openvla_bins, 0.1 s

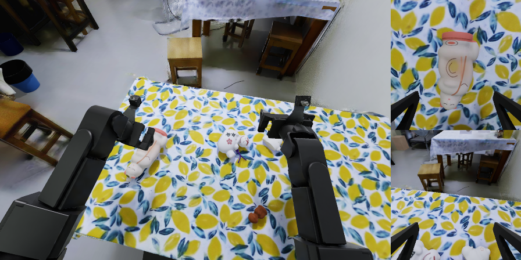R 263 -54 552, 3 -60 80, 100 4 0, 99. L -187 26 559, 11 28 95, 95 25 -19, 99. Base. Camera 646, 0 -52 -86

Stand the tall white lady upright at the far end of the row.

128 128 128 128 128 128 254 127 133 133 122 125 131 253 128 128 128
